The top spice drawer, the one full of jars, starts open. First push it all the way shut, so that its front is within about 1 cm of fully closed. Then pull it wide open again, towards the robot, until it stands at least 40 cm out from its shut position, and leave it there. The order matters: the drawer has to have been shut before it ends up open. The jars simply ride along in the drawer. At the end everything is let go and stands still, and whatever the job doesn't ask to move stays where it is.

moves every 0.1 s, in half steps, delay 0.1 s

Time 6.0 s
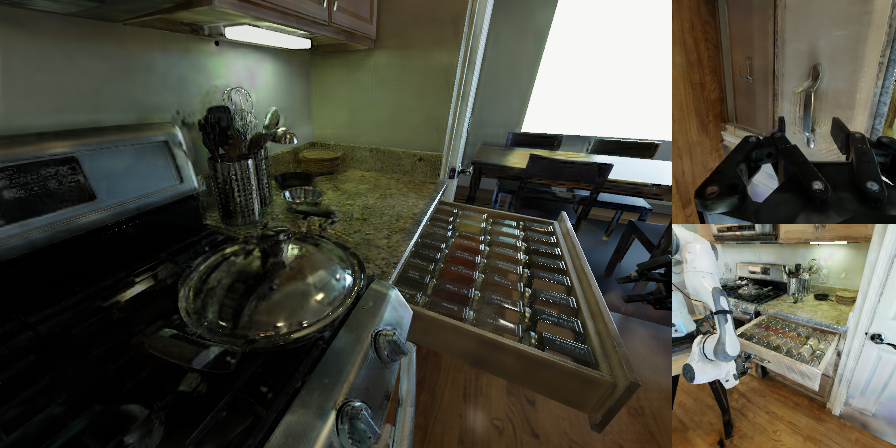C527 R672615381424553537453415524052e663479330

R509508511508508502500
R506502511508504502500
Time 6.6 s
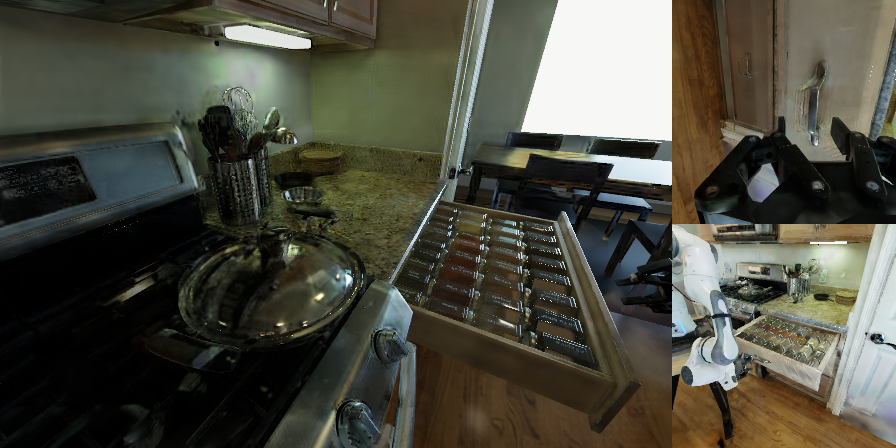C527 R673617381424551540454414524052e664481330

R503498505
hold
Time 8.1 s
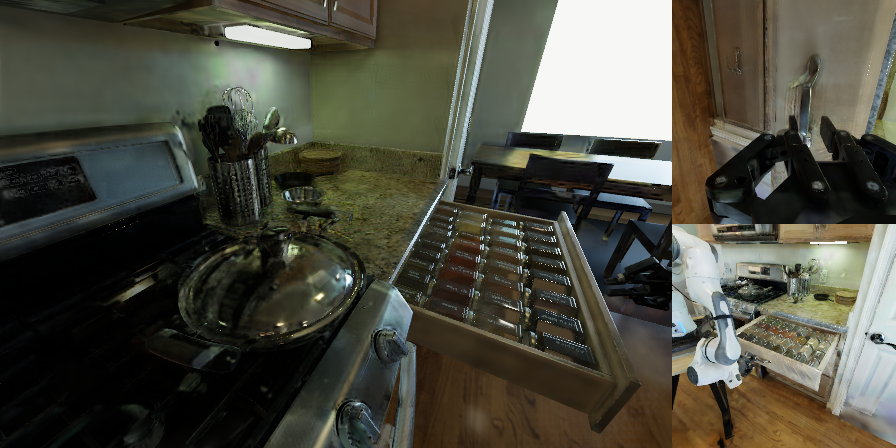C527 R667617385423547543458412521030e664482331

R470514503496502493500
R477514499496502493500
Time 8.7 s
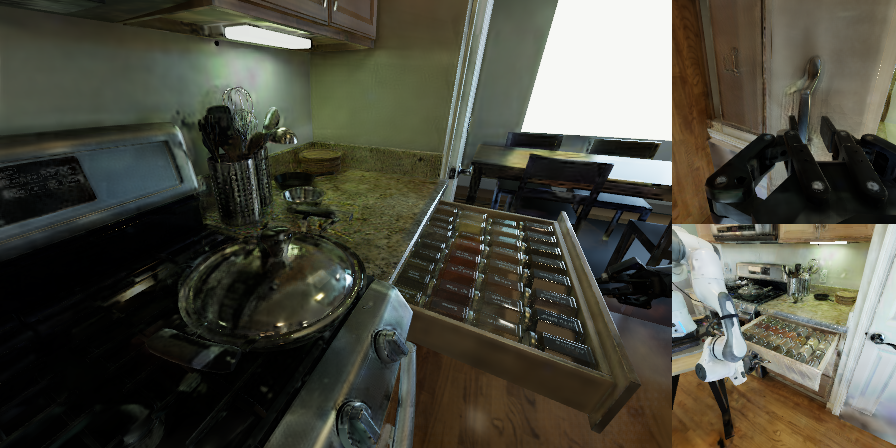C527 R662619388423547543457412521030e662482332

R484514495496500493500
R490512494496500493500
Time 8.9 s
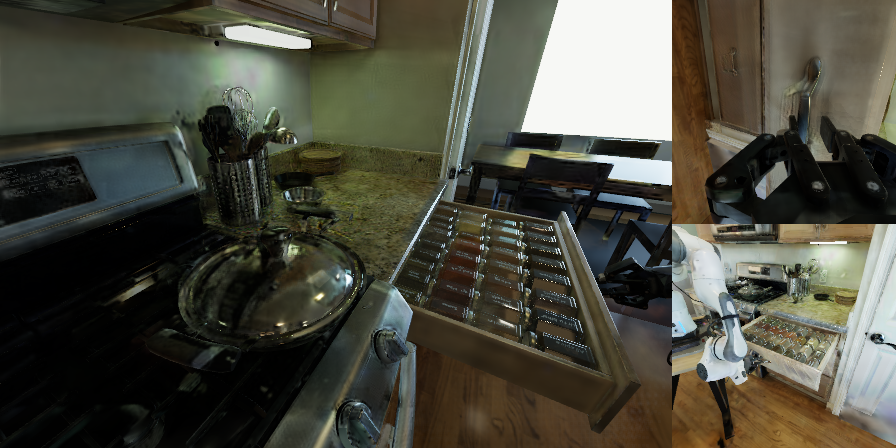C527 R661619389423547543458412521030e661482332

R494510494496502493500
R496508493496502493500
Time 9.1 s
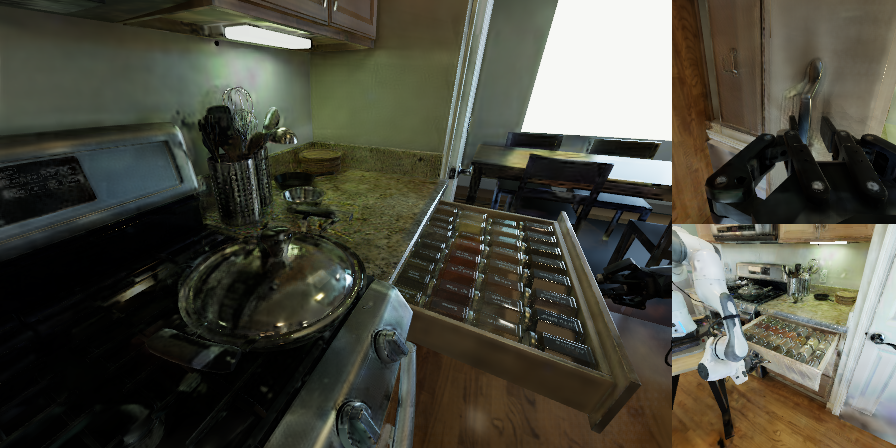C527 R660620389423547542457412521030e661483332

R498508492496502493500
R497506490496500493500
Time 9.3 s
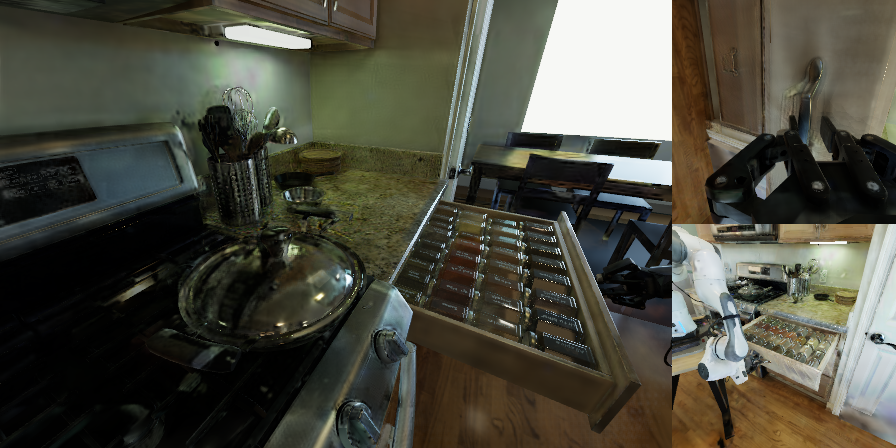C527 R660620389423548543457412521030e661483332

R495504491
R494498494
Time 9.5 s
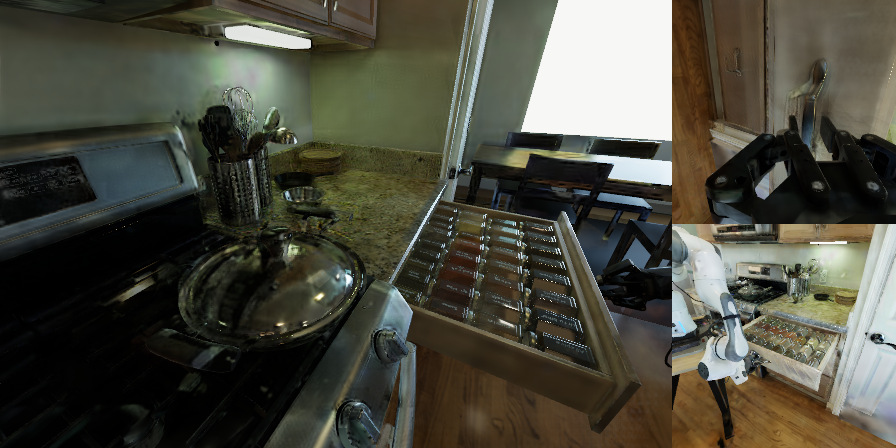C527 R660621388424549542456413522030e661483333

R498494496
R501490497
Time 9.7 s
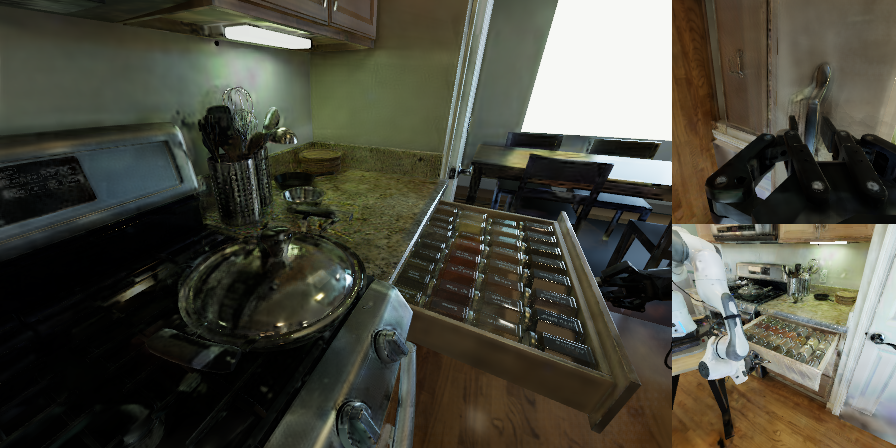C527 R659622388424550542455414522030e660482333

R503490501
R504492500
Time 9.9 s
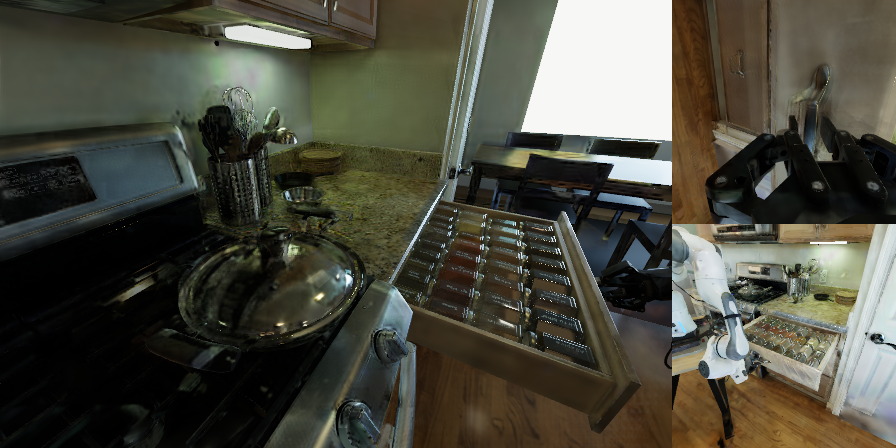C527 R659621388424550542455414522030e660482333

R502496499
hold
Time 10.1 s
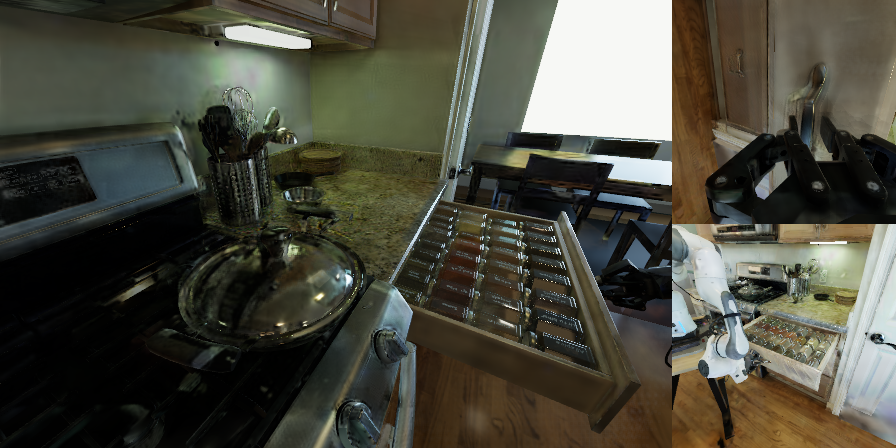C527 R659621388425551542455414522030e660481333

hold
hold
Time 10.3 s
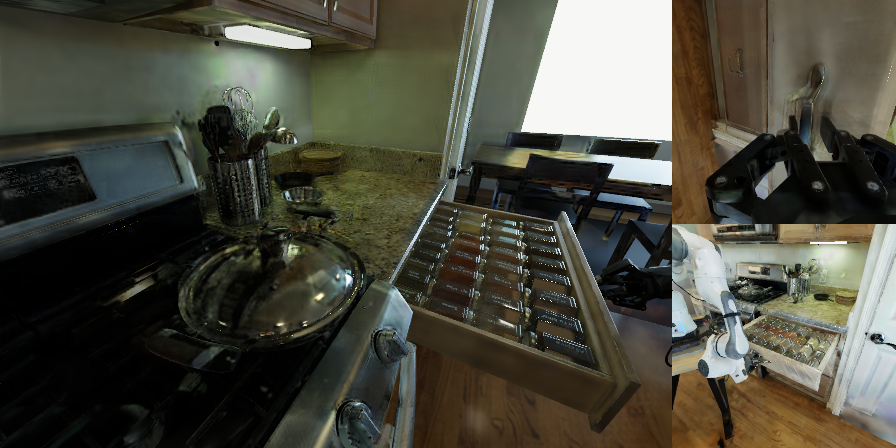C527 R659620388425551542455414522030e660481333

hold
hold
R503502501501500502470
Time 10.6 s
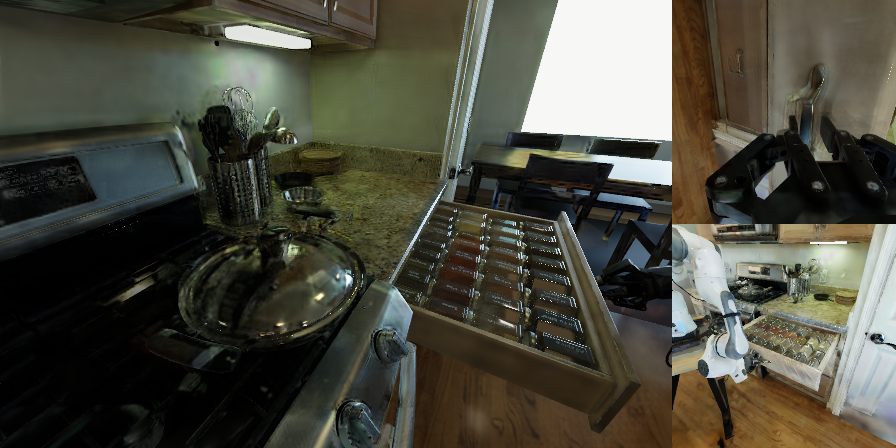C527 R659620388425551542455414522030e660481333

R503500501501500502470
R501500502501500502473
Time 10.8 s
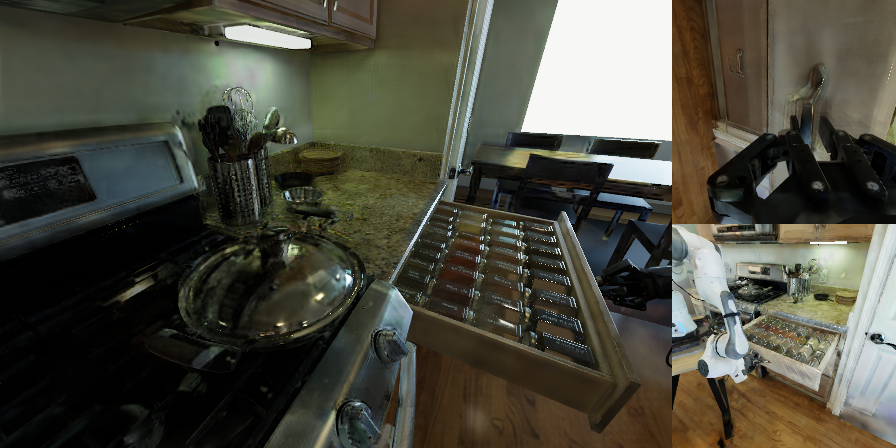C527 R659620388425551542454414522022e660481333

R500500500499500503483
R499496503501500502486
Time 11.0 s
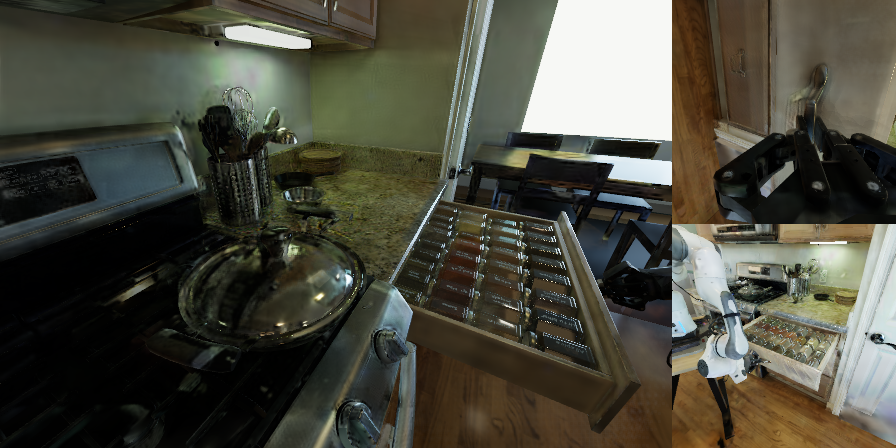C527 R660621388425551542454414523014e660481333

R499496503501500502486
R499498503501500502486
R499498503
R499496503
R499496503
R499498503
R489496509
R478496514
R458496523
R439496534
R414496547
R391496560
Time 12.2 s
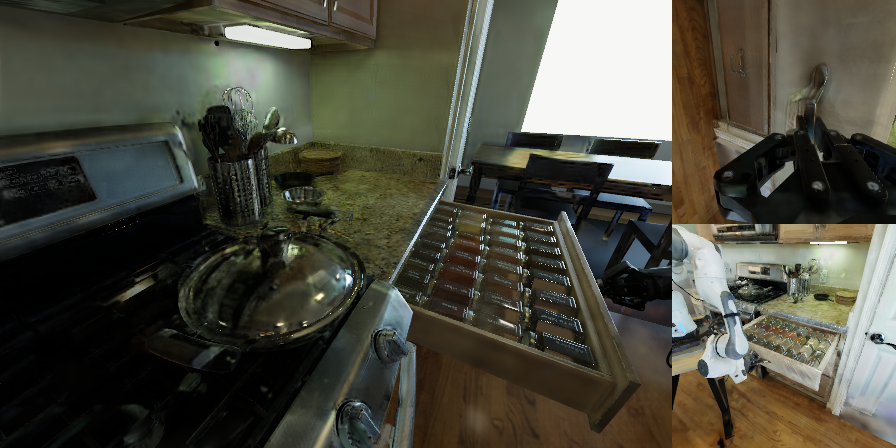C527 R659621388425551542454414523014e659481333

R370496572
R358496578
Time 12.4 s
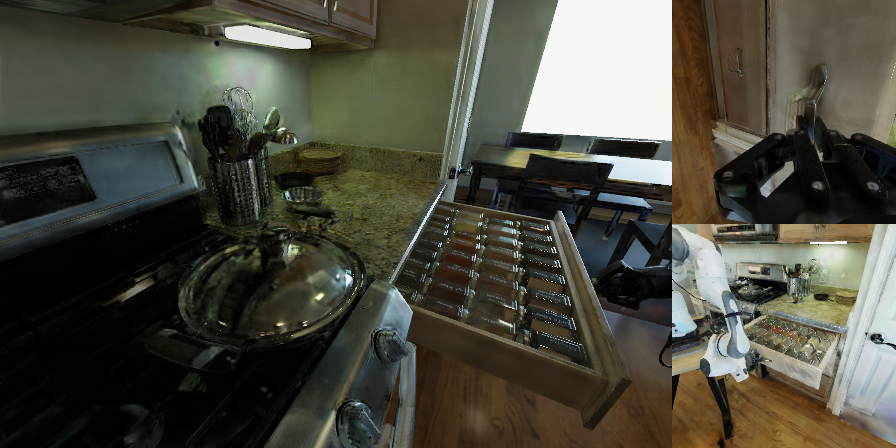C527 R656621389425550543455414523014e658481333

R355496580
R358496578
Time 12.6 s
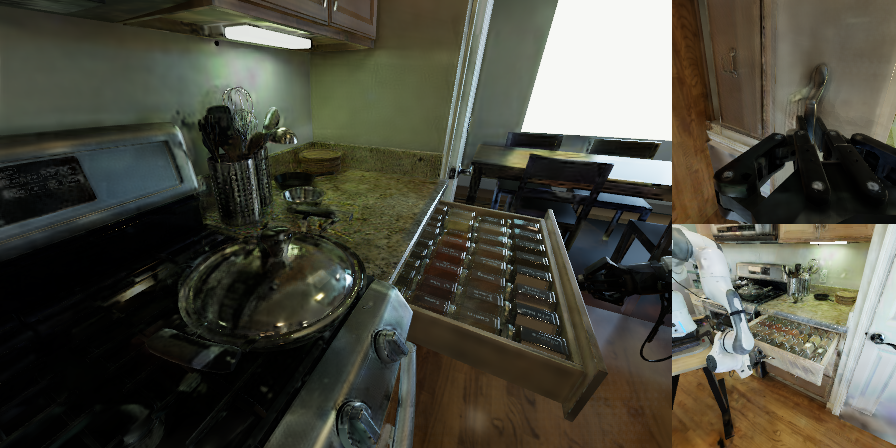C527 R649621393425550543455413522014e655480334

R367496574
R379496567
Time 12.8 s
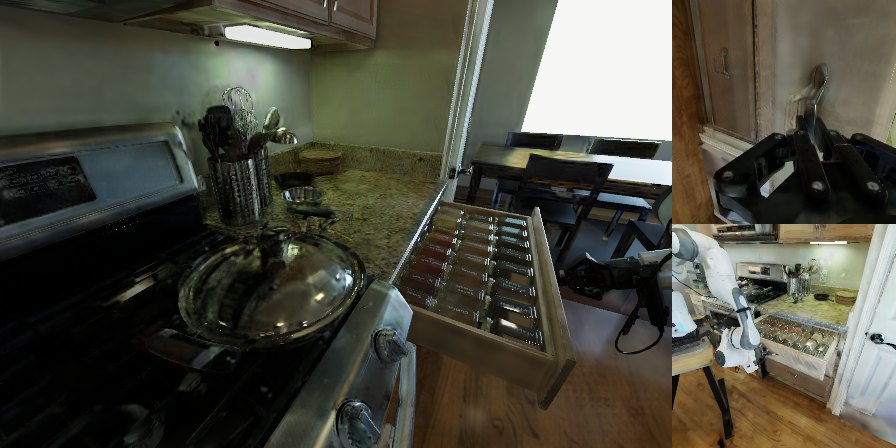C527 R640621398424549543455413521014e652480335

R389496564
R396496560
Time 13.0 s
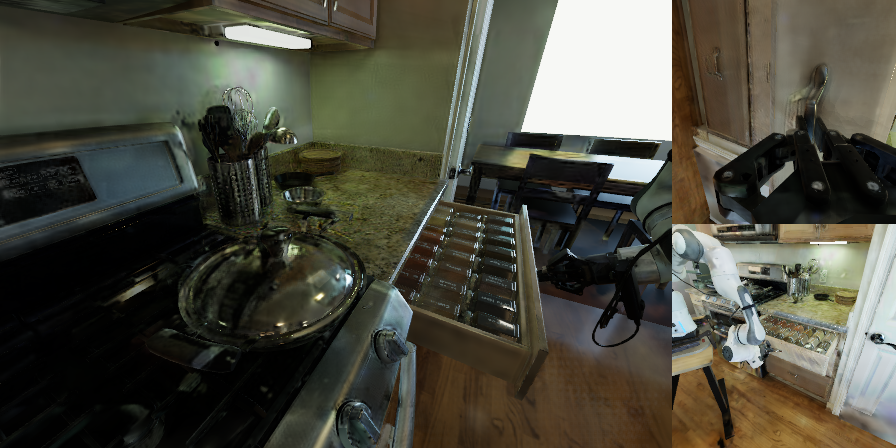C527 R632620402424549543456413521014e648480336

R399496558
R399496558
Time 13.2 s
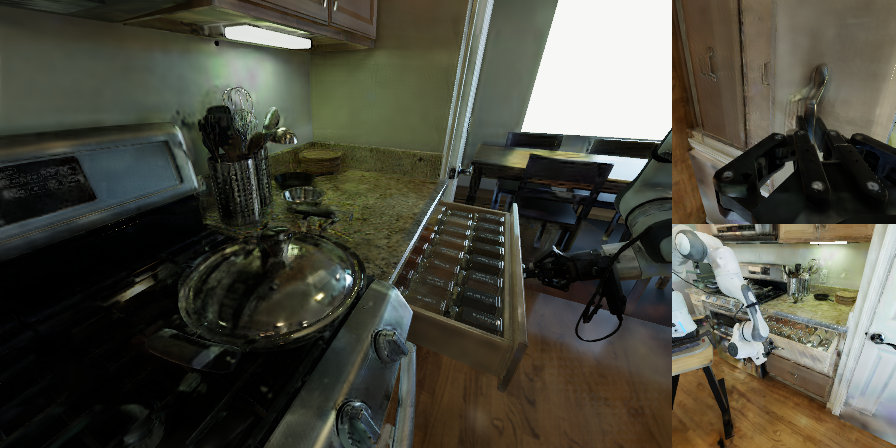C527 R626620406424549543455413521014e645480337

R396496560
R391496563
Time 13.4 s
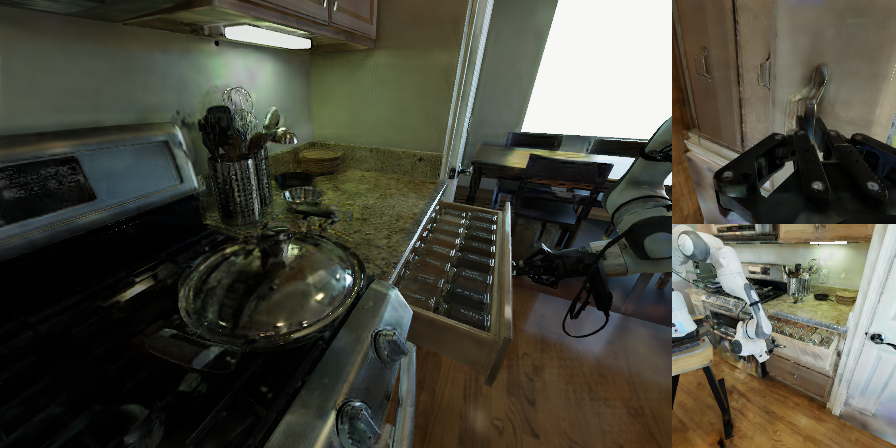C527 R621620408424550543455413521014e643480337

R385496566
R380496569
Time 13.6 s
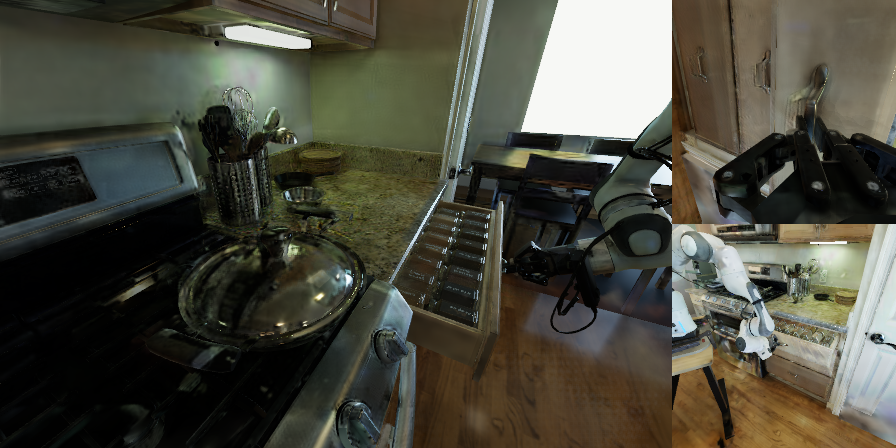C527 R616620411425550543455414522014e640480338

R377496570
R375496571
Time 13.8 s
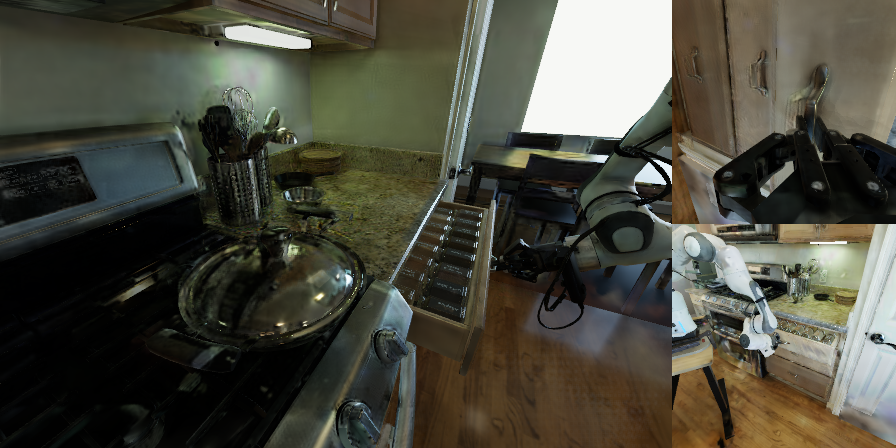C527 R610620414425551543454414522014e638480338

R375496571
R375496571
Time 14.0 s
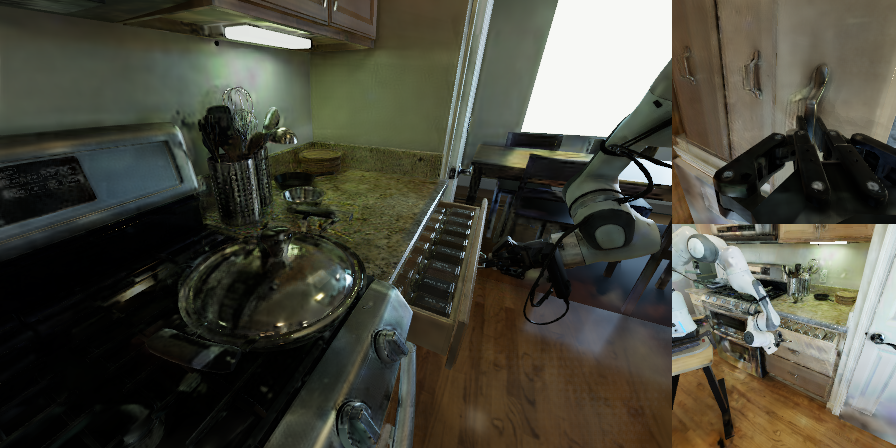C527 R604620418425551542454414522014e635481339

R377498570
R378498569
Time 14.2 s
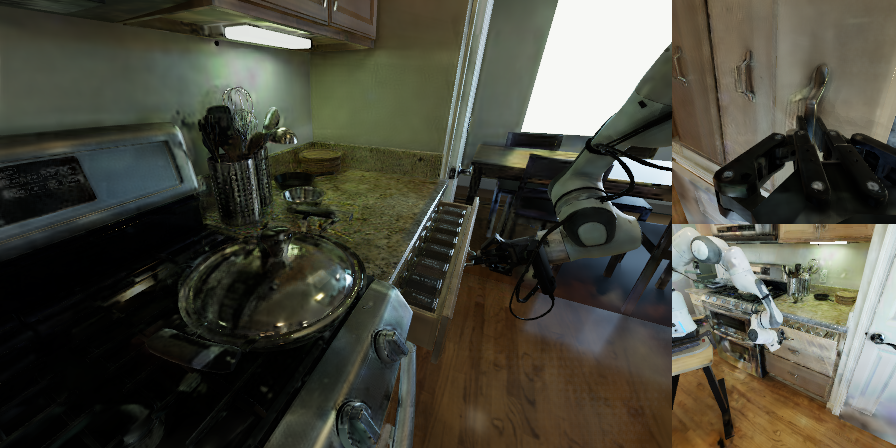C527 R597620421425551542454414522014e632482339

R378498569
R378498569
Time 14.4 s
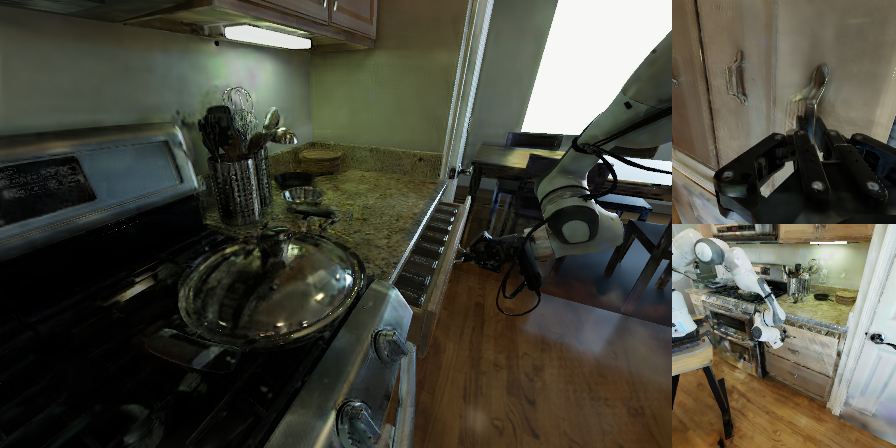C527 R591620425425551542454414522014e629484340

R379498571
R379498571
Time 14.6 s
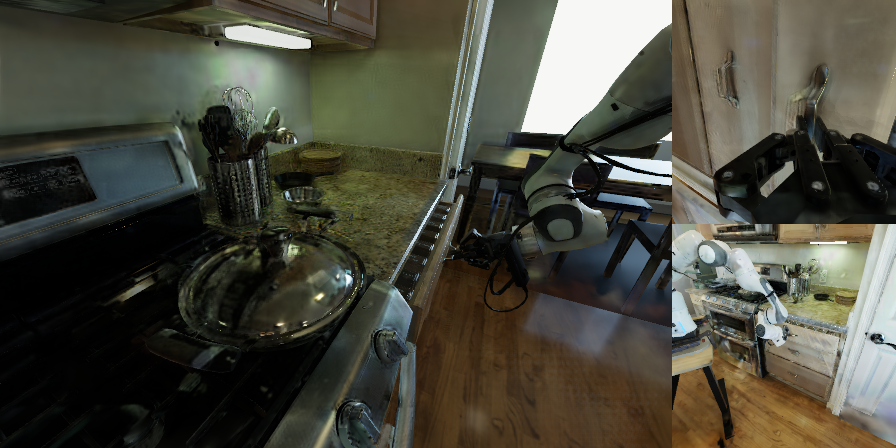C527 R585620428425551542454414522014e626486340

R404498558
R409498555
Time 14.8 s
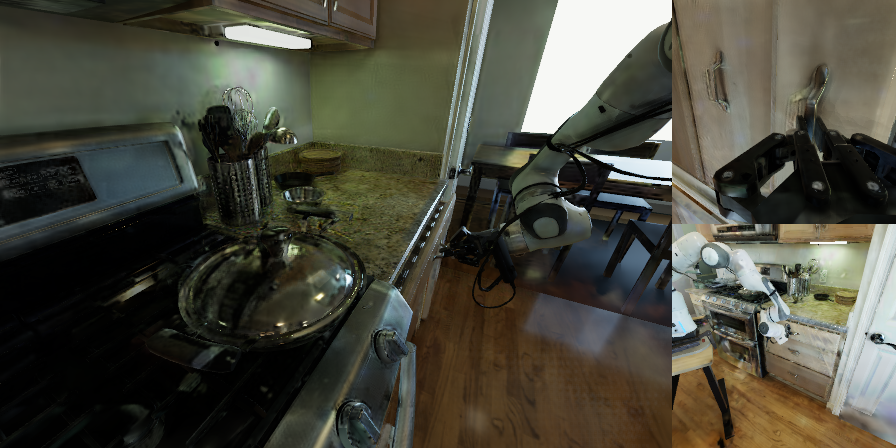C527 R579620431425551541454414522014e623488341

R418498550
R434498541
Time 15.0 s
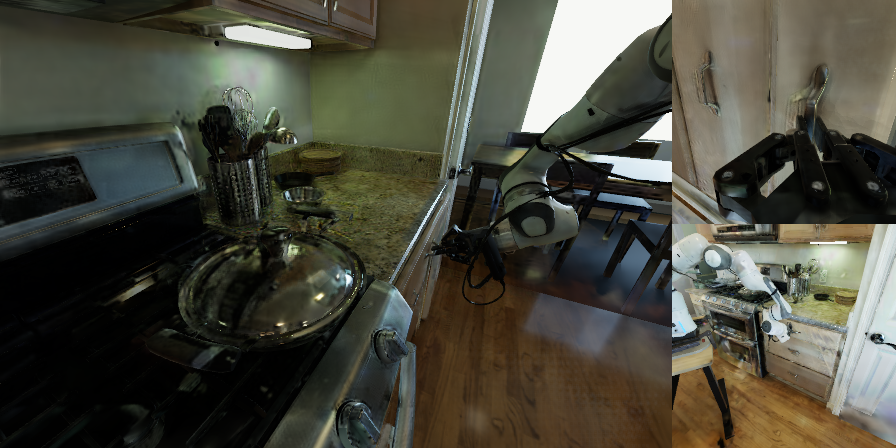C527 R574619434425551541454414522014e621489341

R437500539
R439500538
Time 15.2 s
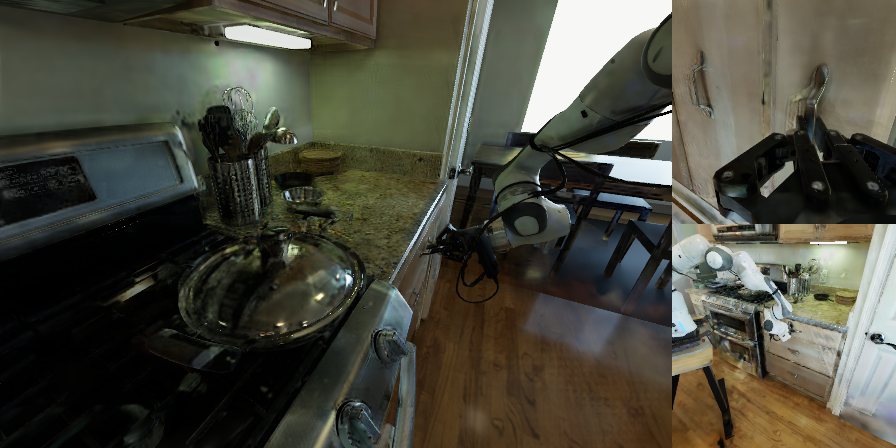C527 R571619435425551541454414522014e619491341

R444500535
R458500528
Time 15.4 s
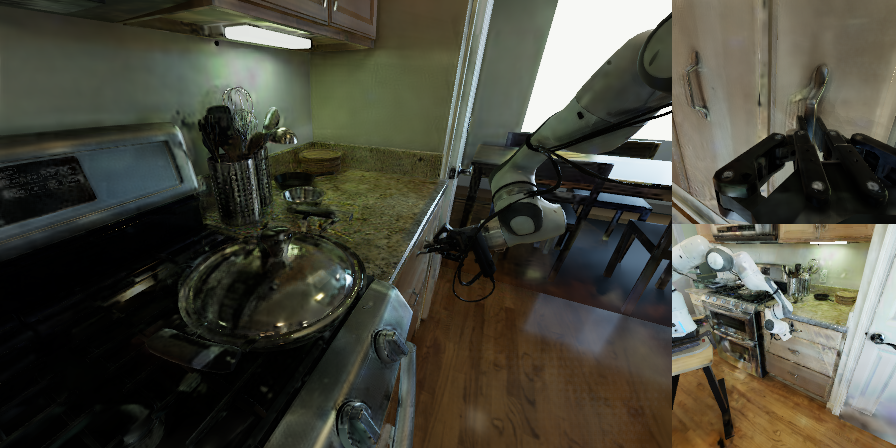C527 R569619436424551541454414522014e619491341

R500500500500500500490
hold
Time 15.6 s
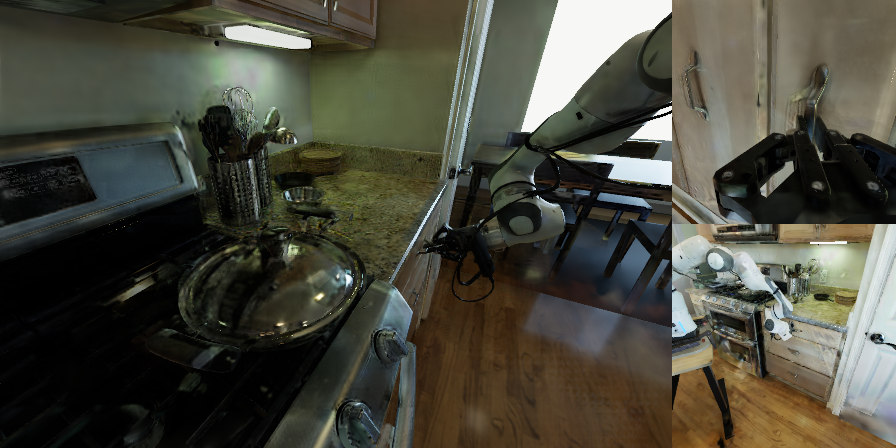C527 R569619436424551541454414522014e618492341

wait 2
R516500491499502503490
R533500482
R556500469
R577500457
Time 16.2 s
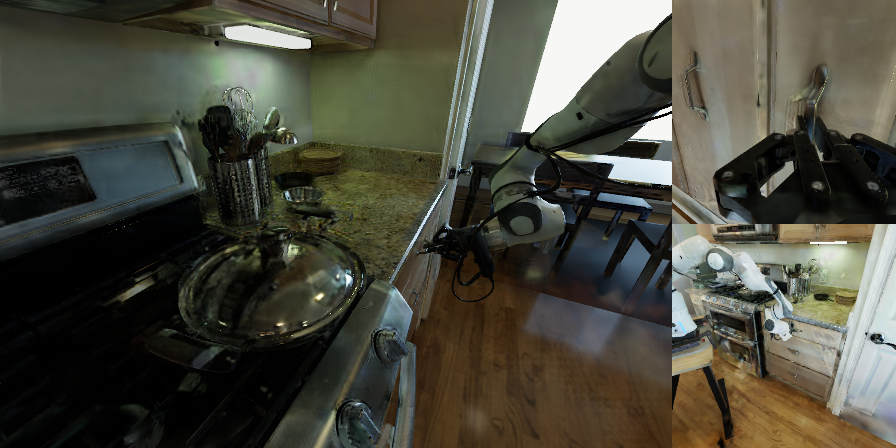C527 R569619436424550541455414522014e619492341

R598502446
R616502436
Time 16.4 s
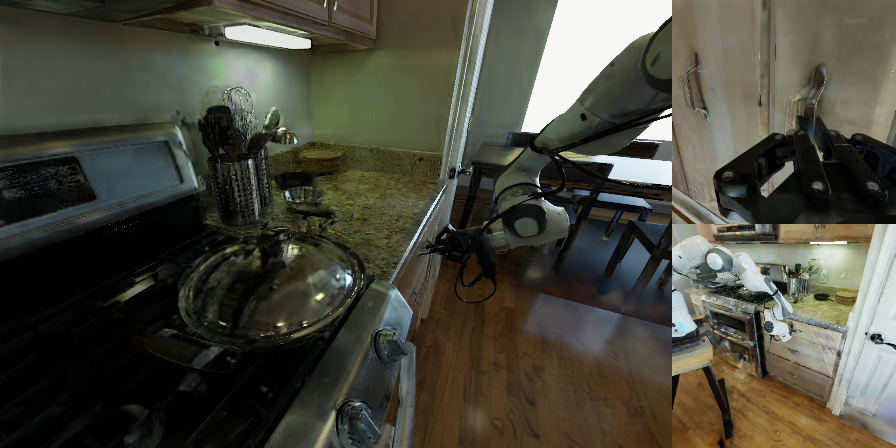C527 R571619435423548541457412521014e621491341

R628502429497504495490
R635502426496504493490
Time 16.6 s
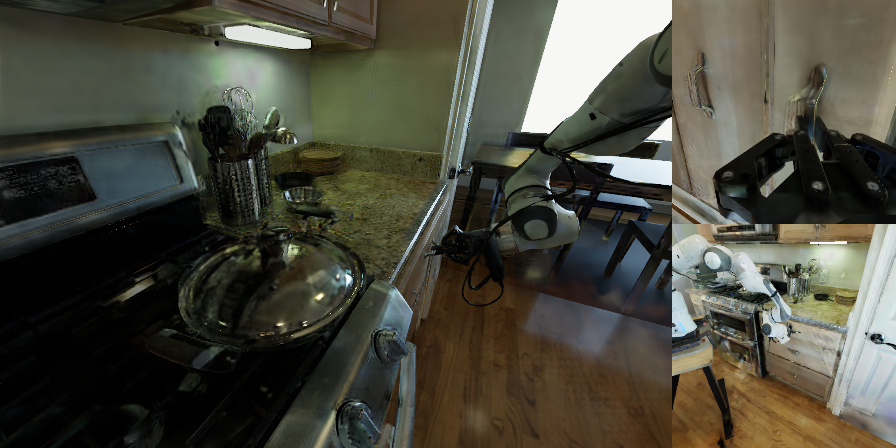C527 R576619433422547542458412520014e624490341

R635502426495504491490
R633502426495502491490
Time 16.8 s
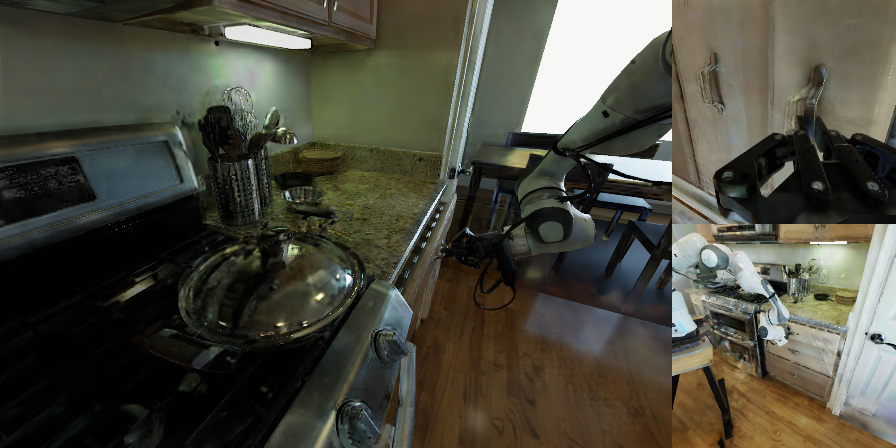C527 R583619429422546542458411520014e627488341

R630502428495502491490
R624502431495502491490
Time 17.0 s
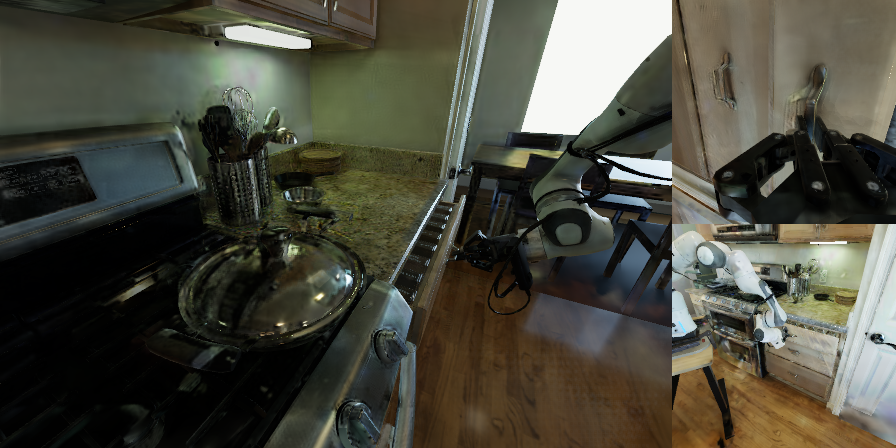C527 R590620425422546542458411521014e630486340

R621502433495502491490
R619502434495502491490
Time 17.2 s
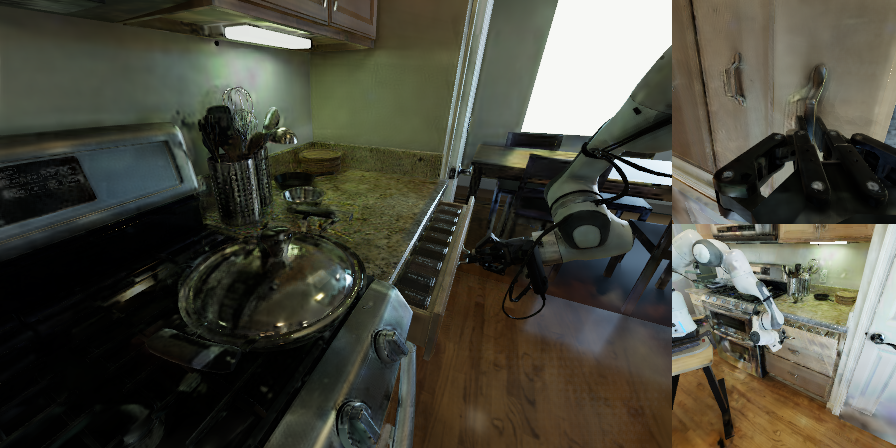C527 R597620421422546542458411521014e634484340

R617502435495502491490
R617502435495502491490
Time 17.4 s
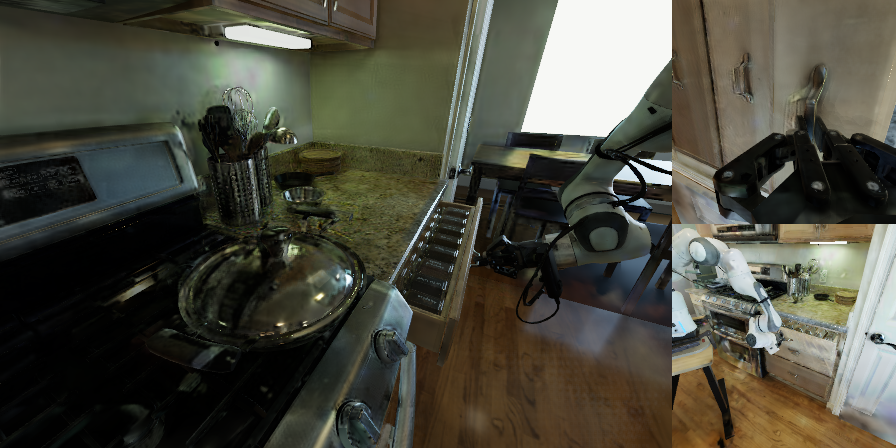C527 R603620418422546542458411521014e636483339

R617502435495502491490
R617502435495502491490
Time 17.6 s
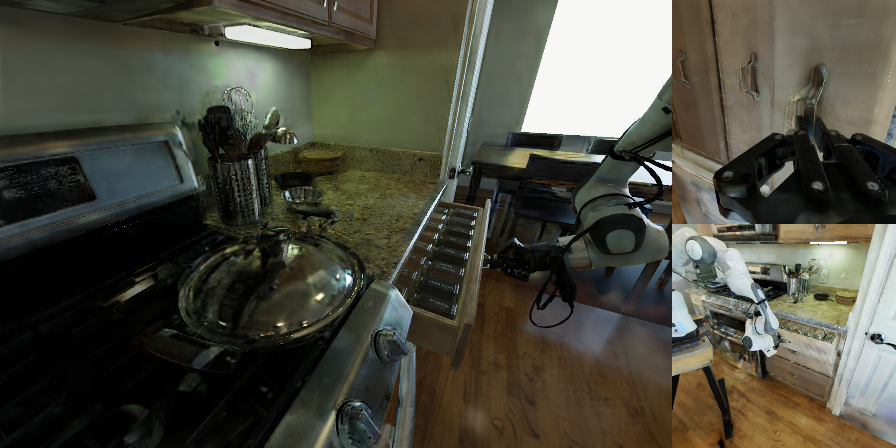C527 R609620415422546542458411521014e639482339

R619502434495502491490
R619502434496502493490
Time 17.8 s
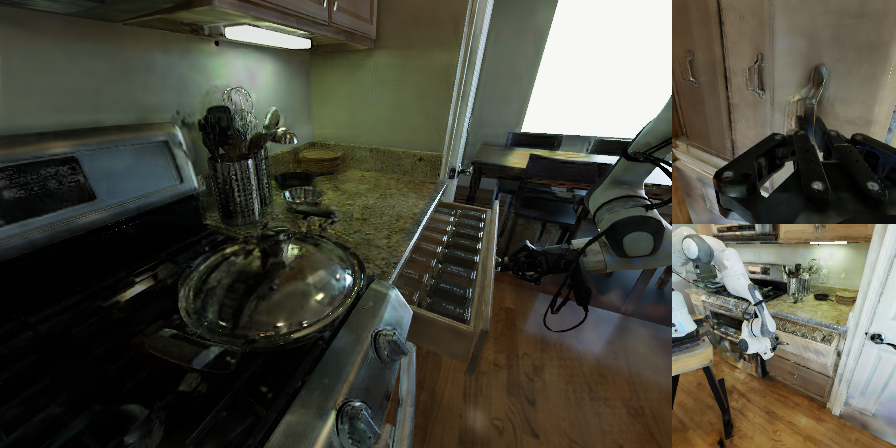C527 R615620411422547542458412521014e642482338

R619502434496502493490
R619502434496502493490
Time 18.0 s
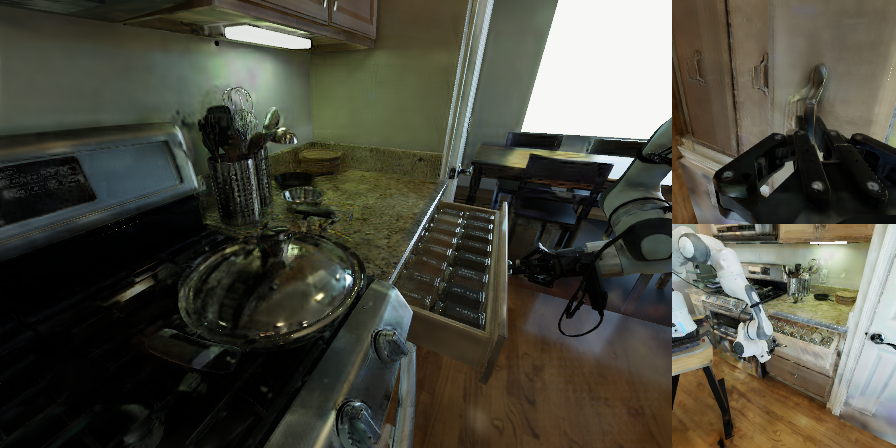C527 R622620408422547542458412521014e645481337

R616502433498502492490
R615502434498502492490
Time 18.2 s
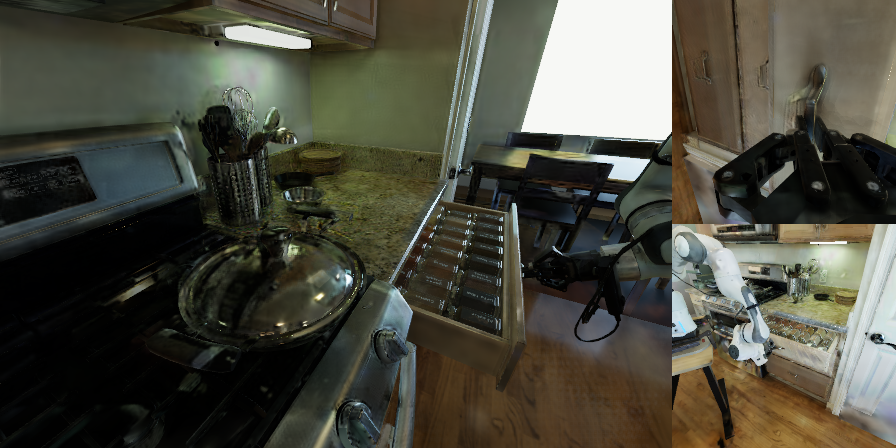C527 R628620404422547542458411521014e648481337

R615502434498502492490
R613502435496502493490
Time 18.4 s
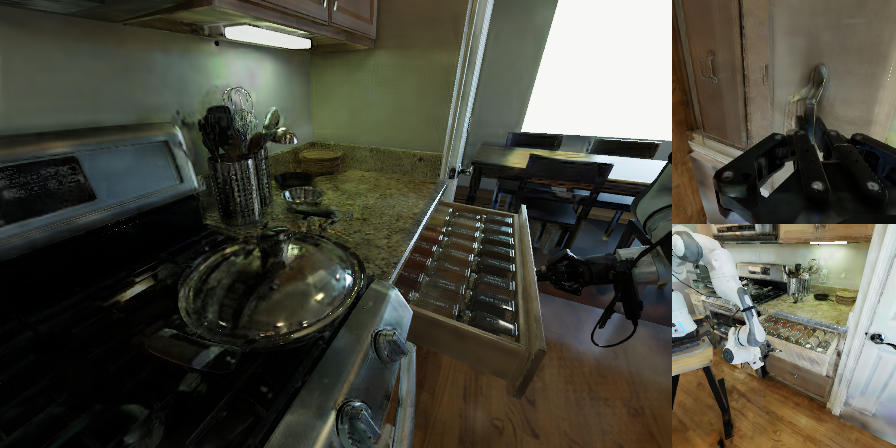C527 R635620401422547542458412521014e651481336

R611502436496502493490
R611502436496502493490
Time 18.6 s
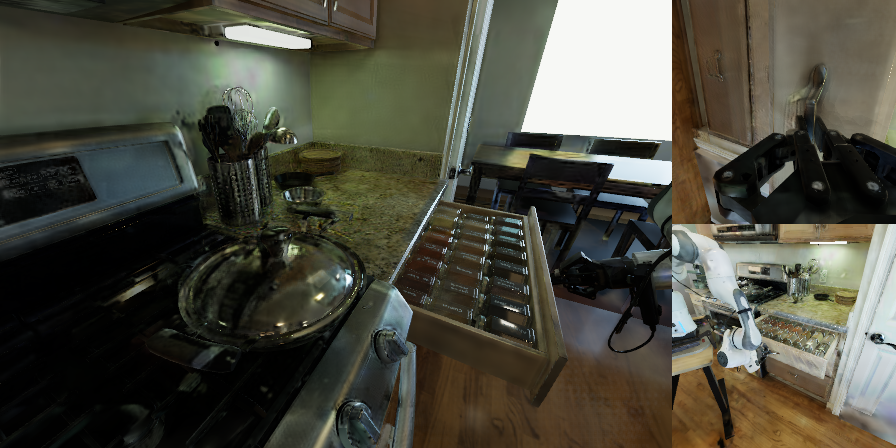C527 R641620397423547542458412521014e654481335

R609502437496500493490
R604502440497500495490
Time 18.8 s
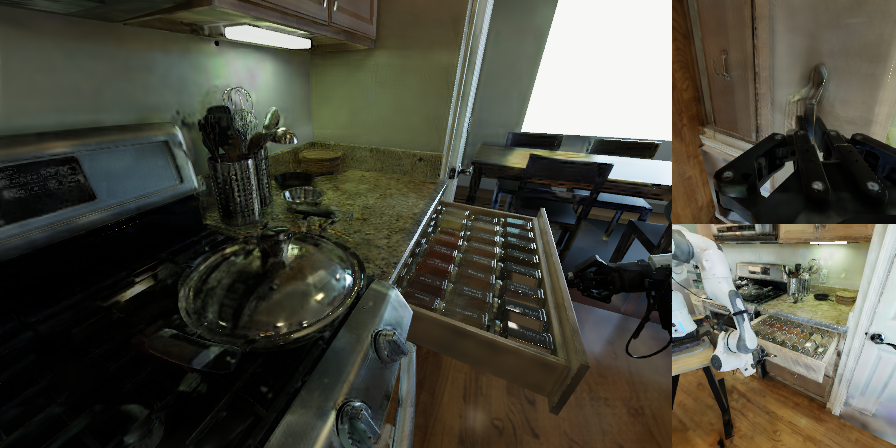C527 R648621394423548542458412522014e657481334

R583500452
R574500457
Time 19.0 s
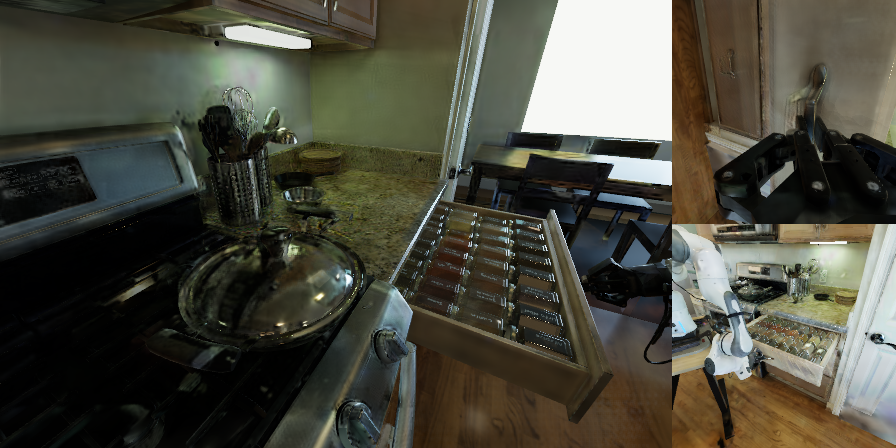C527 R654621390424548543457412522014e660481333

R562500463
R550500470
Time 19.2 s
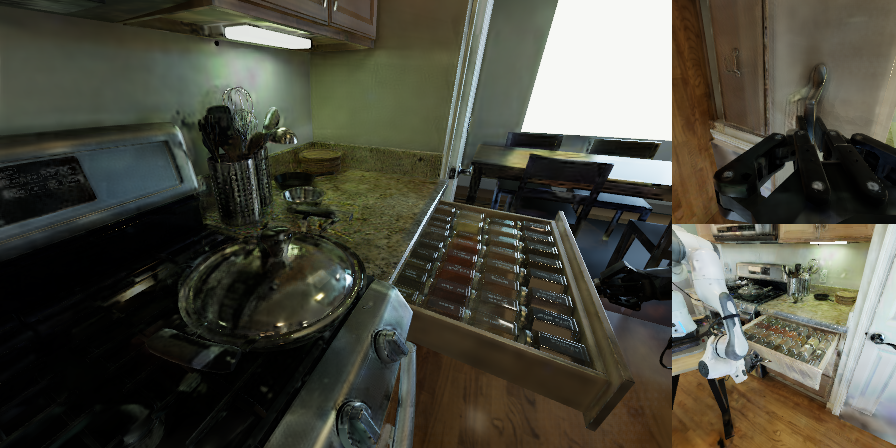C527 R659621388424549544457413523014e662481332

R543500474
R539500476
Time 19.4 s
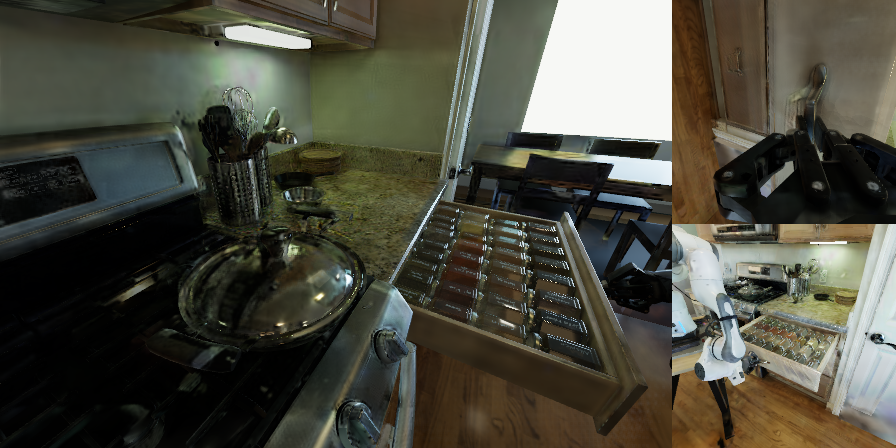C527 R662621386424549544457413523014e664482331

R536500478
R525500484
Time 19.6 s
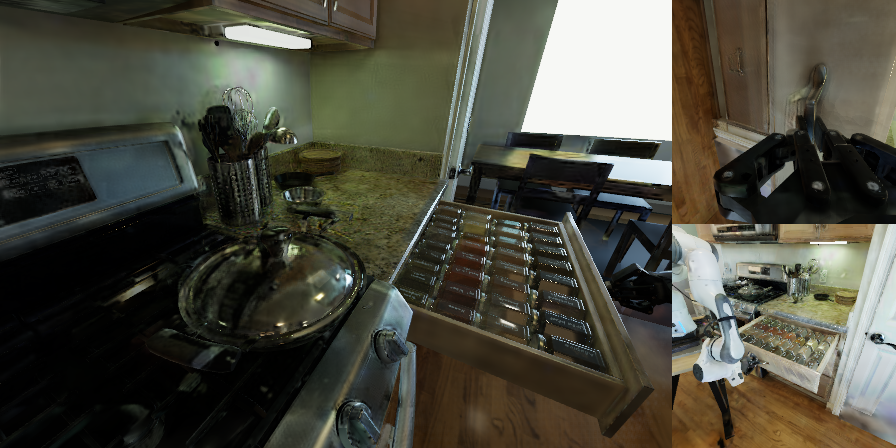C527 R663621386424549544457413523014e664482331

R516500487
R509500491
